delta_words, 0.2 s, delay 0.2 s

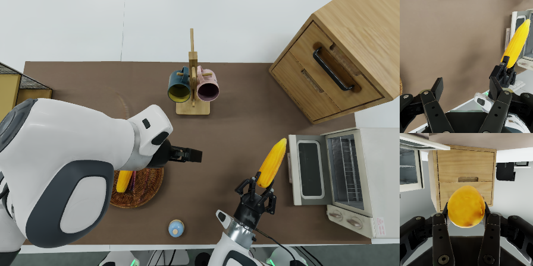R 228 584 -62, 52 13 84, -85 0 53, 47. L -30 471 10, 51 86 -8, 85 -51 -10, 75. Camera 758, 1 99 16, 100 -1 0

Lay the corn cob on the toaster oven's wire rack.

R right 30 down 13 cw 12 tipleft 1 close 40 L left 70 up 6 near 17 tipaway 1 cw 2 tipleft 1 open 1
